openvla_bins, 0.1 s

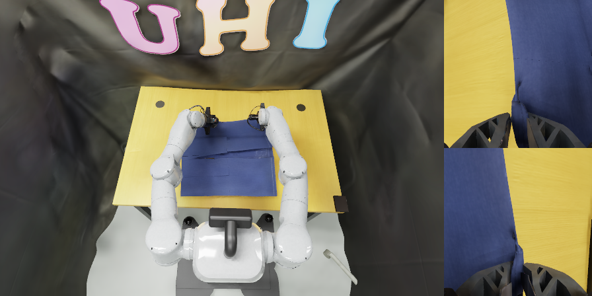R 216 -174 1403, -6 -11 99, 0 -99 -11, 10. L -33 -149 1406, 48 -3 87, -3 100 6, 10. Camera 1266, 1 -47 -88

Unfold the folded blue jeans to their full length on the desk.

128 128 128 128 128 128 0 128 128 128 128 128 128 0
